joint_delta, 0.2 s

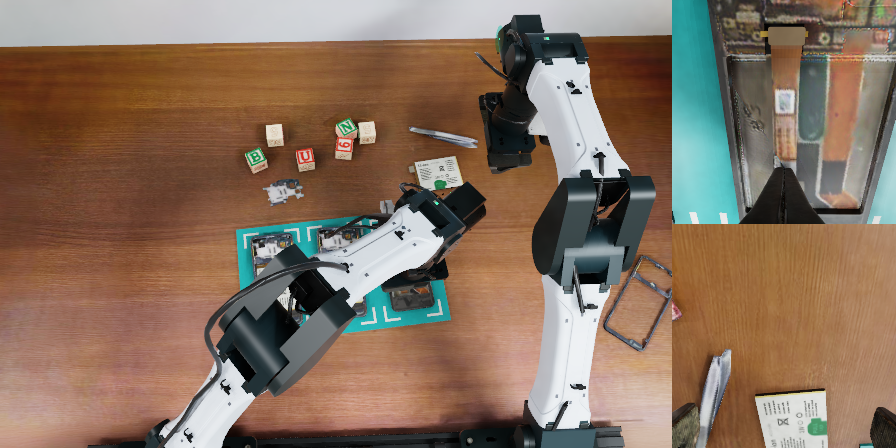R joints 0 140 130 -79 0 90, 477 -248 81, 0 0 -100, -100 -1 0, 82. L joints -52 131 100 -60 -1 -59, 269 -86 25, -2 1 -100, 13 -99 -1, 0. Camera 37 46 907, 35 -3 -94, -3 -100 1

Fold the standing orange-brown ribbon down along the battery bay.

R500500500500500500499 L500502499501498505500
